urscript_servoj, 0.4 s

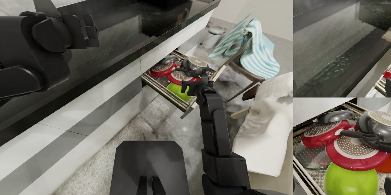R joints 3 5 -1 -112 -6 0 43, 549 -224 -75, 91 2 -41, 3 -100 0, 99. L joints 65 -51 -74 137 14 79 -82, 539 230 181, 94 4 -34, 3 -100 -2, 99. Torso joints 100. Base. Camera 219 23 323, 50 0 -87, 0 -100 0
servoj([0.0489, 0.0934, -0.0211, -1.9563, -0.1029, 0.0086, 0.7554]) # right
rq_move(2) # right
servoj([1.1281, -0.8818, -1.2987, 2.3875, 0.2518, 1.3785, -1.4275]) # left
rq_move(3) # left
set_torso([0.100])
set_base([0.000, 0.000, 0.0000])

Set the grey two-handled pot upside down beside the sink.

set_base([0.018, -0.010, -0.0225])
